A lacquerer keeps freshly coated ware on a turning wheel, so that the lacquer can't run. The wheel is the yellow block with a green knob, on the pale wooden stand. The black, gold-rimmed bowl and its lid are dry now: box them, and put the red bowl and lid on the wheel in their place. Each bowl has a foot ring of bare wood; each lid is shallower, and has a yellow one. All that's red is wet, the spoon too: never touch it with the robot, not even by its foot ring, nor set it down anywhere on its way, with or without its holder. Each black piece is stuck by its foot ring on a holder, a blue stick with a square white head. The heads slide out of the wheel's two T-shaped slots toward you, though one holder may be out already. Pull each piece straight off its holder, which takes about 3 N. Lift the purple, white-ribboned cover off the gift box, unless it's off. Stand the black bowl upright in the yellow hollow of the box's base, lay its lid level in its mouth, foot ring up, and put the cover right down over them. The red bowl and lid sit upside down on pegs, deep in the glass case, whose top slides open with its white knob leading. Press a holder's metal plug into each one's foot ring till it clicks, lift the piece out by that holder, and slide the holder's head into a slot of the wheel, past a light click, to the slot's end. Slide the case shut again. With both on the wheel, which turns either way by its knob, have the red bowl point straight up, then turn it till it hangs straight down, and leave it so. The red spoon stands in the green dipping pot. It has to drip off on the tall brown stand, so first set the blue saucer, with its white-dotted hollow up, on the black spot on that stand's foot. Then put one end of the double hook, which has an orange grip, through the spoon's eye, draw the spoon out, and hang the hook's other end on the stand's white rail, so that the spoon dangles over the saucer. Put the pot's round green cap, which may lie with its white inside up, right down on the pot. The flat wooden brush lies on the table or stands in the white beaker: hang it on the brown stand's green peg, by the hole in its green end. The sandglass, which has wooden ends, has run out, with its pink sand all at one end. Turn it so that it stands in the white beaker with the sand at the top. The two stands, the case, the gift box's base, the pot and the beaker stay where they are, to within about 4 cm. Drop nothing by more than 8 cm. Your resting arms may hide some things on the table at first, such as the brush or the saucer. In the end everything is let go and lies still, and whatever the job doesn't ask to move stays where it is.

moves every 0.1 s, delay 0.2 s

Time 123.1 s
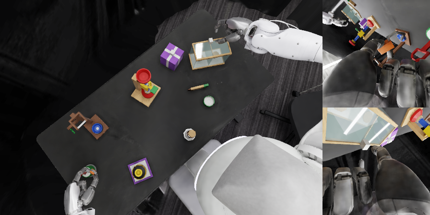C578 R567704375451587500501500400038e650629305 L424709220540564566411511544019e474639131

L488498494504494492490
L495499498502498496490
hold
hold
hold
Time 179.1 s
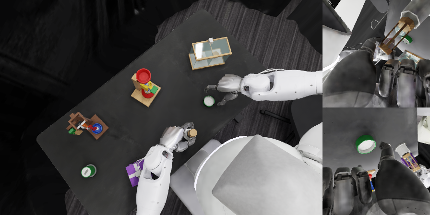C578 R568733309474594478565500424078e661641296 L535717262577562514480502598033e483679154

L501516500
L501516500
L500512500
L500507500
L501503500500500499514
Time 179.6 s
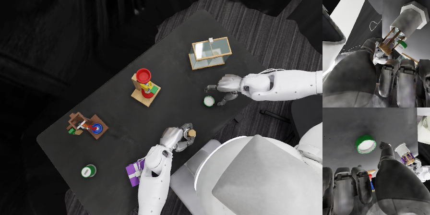C578 R568733309474594478565500424078e661641296 L535725262577562514480502598033e484681155

L501501499500501499509
hold
hold
hold
hold
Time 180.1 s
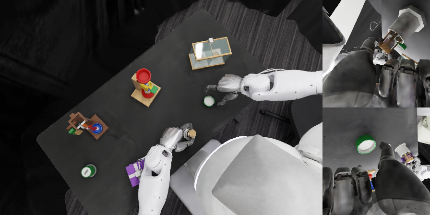C578 R568733309474594478565500424078e661641296 L535726261578561514481502598039e485681155

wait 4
R499506499 L499499500500500500516
R497511498 L498498500500500500516
R495517496 L494495499500499500509
R494522495 L491493499
R495518495 L485490498
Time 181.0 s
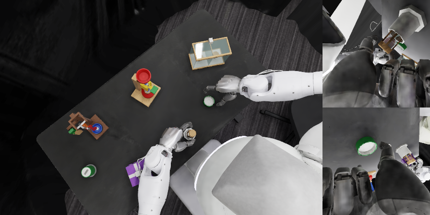C578 R567737308474594478565500424078e660643296 L534726261578561514481502598052e484681155

R496512496 L481485497
R498507498500500500484 L484488497
R499504499500500500484 L489492498
R499502500500500501476 L495496499
R500501500500500501482 L498499500
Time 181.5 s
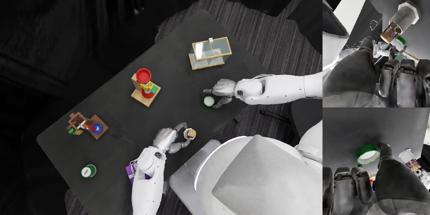C578 R565744307474594478565500424066e658649297 L527720260578561514480502598053e482677153

R500500499500500500491
R500500499500500500491
R501501500500500500491
R500493500
R500485500
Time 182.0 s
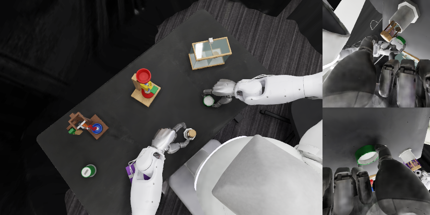C578 R565744307474594478565501424056e658649297 L526720260578561514480502598053e481677152

R500482501
R501483500
R500490500
R500497501
hold
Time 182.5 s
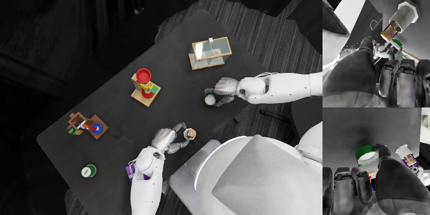C578 R565737306474594478565500424056e659645296 L526719260578561514480502598053e481677152

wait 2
R497498498497501502490 L497496503502497500500
R493496496494502504490 L493491506504493500500
R485491491488504508490 L484483513507484500513
R479487487482506512490 L477476519511478500513
R475484485478507515490 L476474520512476500517
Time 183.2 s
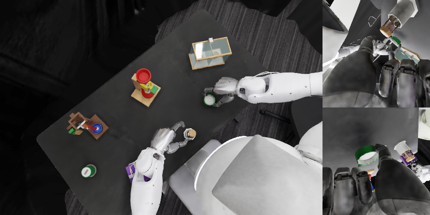C578 R562735305469591472563498423056e659646296 L524716262576560524472497596056e482677150

R472483483476508516490 L476473520511475500512
R472483483476508516490 L483481514508483500509
R472482483476508516490 L490489508505490500505
R472482483476509516490 L495495504502495500500
R472483483475509516490
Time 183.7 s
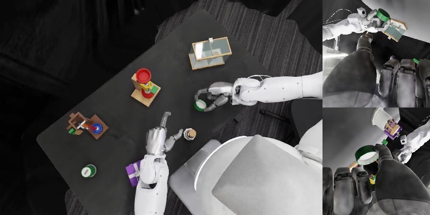C578 R549726297441559445555479419056e656653296 L513704271560552561439481577077e484677145

R473483483475508516490
R472483482476508516490
R472483482476508515490
R472483482476508516490
R474484484477508515490
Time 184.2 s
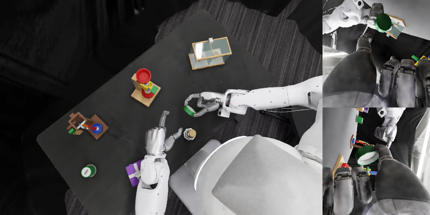C578 R534717288421510440551458425055e651666293 L512703272558552563437480575078e484677145

R476486485479507513490
R484490489485505510490
R490493492491503506490
R495497497496501502490
Re501504495
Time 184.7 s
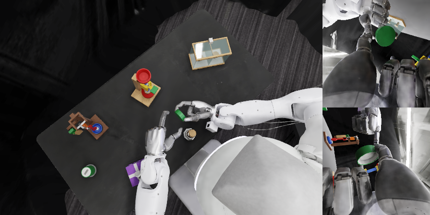C578 R522710280416472453554445436055e644680285 L512703272558552563437480575078e484677145

Re502503495
hold
hold
hold
hold
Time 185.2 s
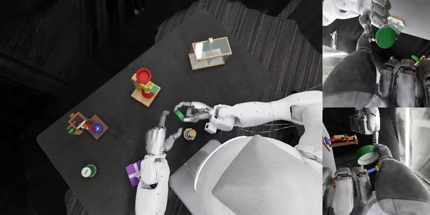C578 R521710280416470454554444437055e644682283 L512703272558552563437480575078e485677145

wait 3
L504503504
L507506508
L511508512501500499500
L513510515
L511509512
L508506509
L505504506500500500483
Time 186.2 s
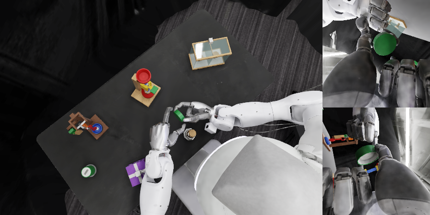C578 R521710280416470454554444437055e644682283 L517707277558551563437480575078e487682150

L503502503500500500483
L501501501500500500475
L500501500500500500482
L499500500500500500490
L499500500500500500490
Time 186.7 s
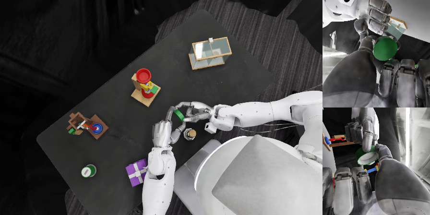C578 R521710280416470454554444437055e644682283 L519709279559551563437480575056e488684152

L499500500500500500490
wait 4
R500500500500500500514
R500500500500500500509
hold
hold
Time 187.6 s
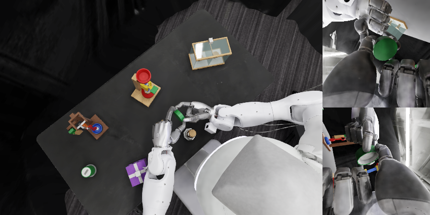C578 R521710280416470454554444437059e644682283 L519709279559551563437480575056e488684152

hold
hold
R502501501500500500519
R503501501500500500519
R506502503500500500510 L495501497499500501490
R509503505e507502492 L489502494497500503490
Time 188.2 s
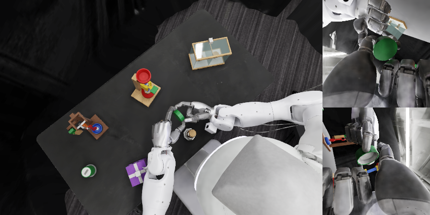C578 R522710280416470454554444438073e645682283 L518709279558551563437480575056e487683152

R515506509e511500491 L475504487493499507490
R520508511 L463505480489498511490
R516506510 L454506476487498513490
R511504507 L450507474486498514490
R506502503e505503491 L449507473485498514490
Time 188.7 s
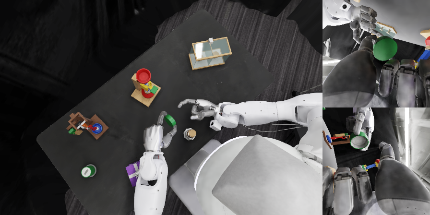C578 R529712284416470454555444438078e649680281 L506711273550565557438482576056e483676147

Re504506488 L448507472485498514490
L449506472485498514490e489470488
L450506471485498515490e491472490
L449505470486497515490
Re501506491 L450505469486497514490
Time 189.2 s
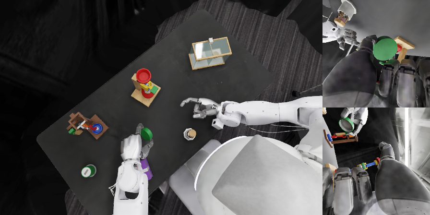C578 R531713285416470454554444437078e651681278 L479715258528589536439487578056e476661139

Re502507488 L450504469485498514490
L451504470485498514490
L451505471485498514490
L451507471485498514490
L451508471486498514490
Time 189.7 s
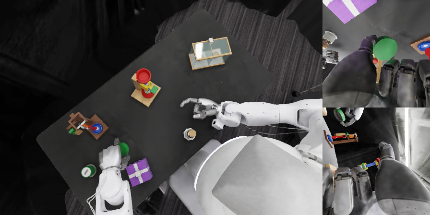C578 R531713285416470454555444438078e651682276 L452718242501599510438493578056e475653136

Re501507488 L451509472486498514490
Re501507487 L452510473485498514490
L452510473485498513490
L456509475487498512490e494496510
L461508478489499511490e494495511
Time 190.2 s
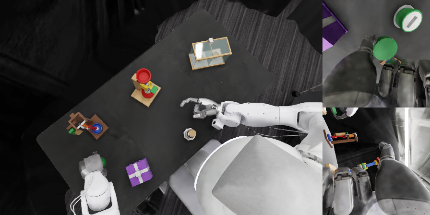C578 R531713285416470454554444438078e652684273 L425723226475595482436497577056e473652138

L472504485492499508490
Re500506489 L485503492495500504490
Re500505490 L493502497
hold
hold
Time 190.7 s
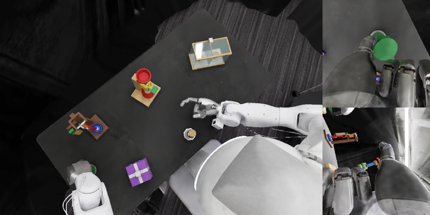C578 R531713285416470454554444437078e652685271 L410726217462587467435500576056e471651142

hold
hold
hold
hold
hold
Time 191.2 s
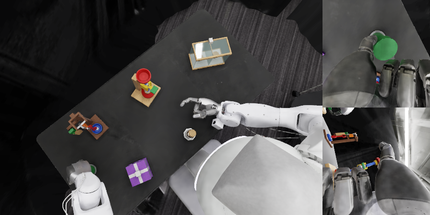C578 R531713285416470454554444437078e652685271 L410726217462586467435500576056e471651142

L501504500502500500490
L502507501503500499490
L501512499
L500516500
L501514500
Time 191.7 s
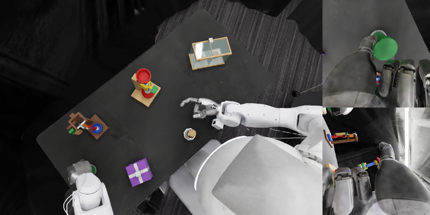C578 R531713285416470454554444437078e652685271 L410728218463588469435499576056e471652142

L500509500e496495505
L500504500500499501514e496493504
L499499500500499501509
L500500499500500500505
hold
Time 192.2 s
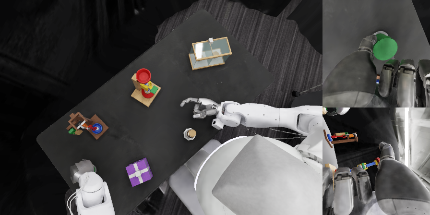C578 R531713285416470454554444437078e652685271 L411733218462587469435498576059e470652144

hold
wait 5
L500499501500500500518
L501497501500500500518
L504491503500500500509
L506485505
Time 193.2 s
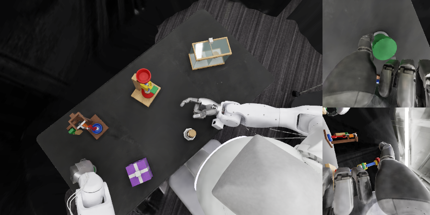C578 R531713285416470454554444437078e652685271 L411733218462587469435498576073e470651144

L510476508
L514470510e498485496
L524464511e499483493
L532460511
L524472507
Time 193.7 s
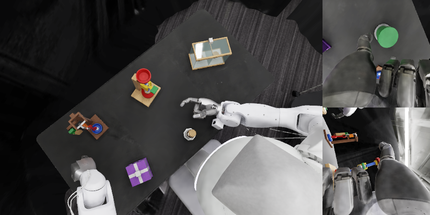C578 R531713285416470454554444437078e652685271 L417722222463588469435499576078e470647142

L514483504
L506492502
L501498500
L500500500
hold
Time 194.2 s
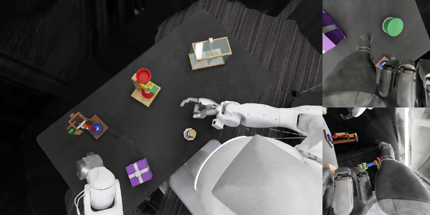C578 R531713285416470454554444437078e652685271 L426711225462588470435498576078e471644139

hold
hold
hold
hold
hold
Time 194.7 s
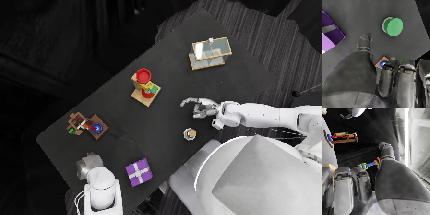C578 R531713285416470454554444437078e652685271 L426711225462587469435498576078e471644139

hold
hold
hold
hold
hold
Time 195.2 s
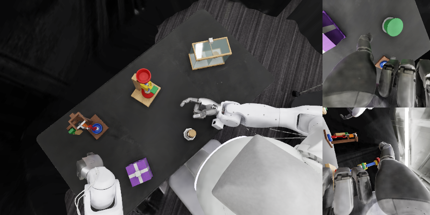C578 R531713285416470454554444437078e652685271 L426711225462587469435498576078e471644139

hold
hold
hold
hold
hold
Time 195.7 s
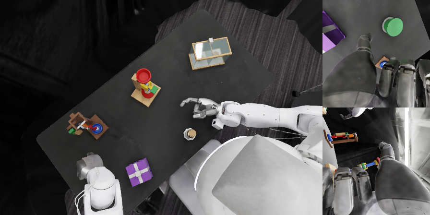C578 R531713285416470454554444437078e652685271 L426711225462587469435498576078e471644139

done
